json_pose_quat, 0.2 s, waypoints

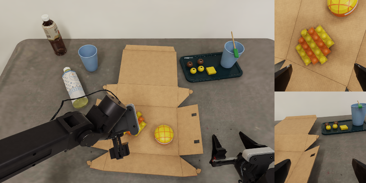R 239 -271 138, 96 18 -21, 15 -98 -15, 89. L 272 57 118, 40 -29 -87, -91 -24 -34, 89. Camera 1 -4 718, 57 2 -82, 1 -100 -1
{"right": {"position": [0.239, -0.271, 0.138], "rotation": [0.103, -0.778, -0.012, -0.620], "gripper": 0.089}, "left": {"position": [0.272, 0.057, 0.118], "rotation": [0.018, -0.745, 0.616, -0.255], "gripper": 0.089}}

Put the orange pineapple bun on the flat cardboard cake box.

{"left": {"position": [0.275, 0.017, 0.112], "rotation": [0.022, -0.646, 0.743, -0.175]}}
